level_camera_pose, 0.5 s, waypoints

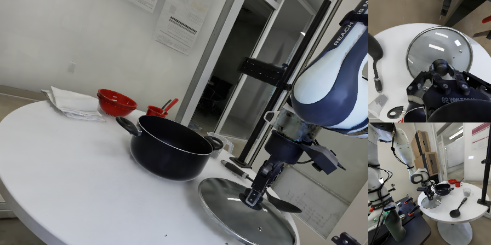R 279 227 505, 1 100 1, -59 1 -81, 46. Camera 321, 10 24 97, 92 -40 0
R570557376501600501441501419046

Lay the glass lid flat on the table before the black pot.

R569569377500600500441500419013
